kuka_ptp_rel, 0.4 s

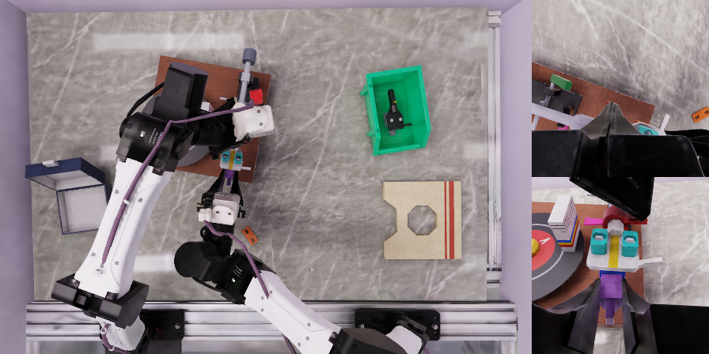R joints 63 125 81 21 70 22, 366 81 127, 98 -14 -13, -14 -99 -1, 20. L joints -20 130 128 -65 44 48, 435 41 166, 3 -75 -66, -98 -16 14, 0. Camera 359 1 856, 0 1 -100, 0 -100 -1

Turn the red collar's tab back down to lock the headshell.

R: GRIP(0.0)
L: PTP_REL {A1 -1.33, A2 2.25, A3 3.69, A4 -2.87, A5 -3.12, A6 -0.25}
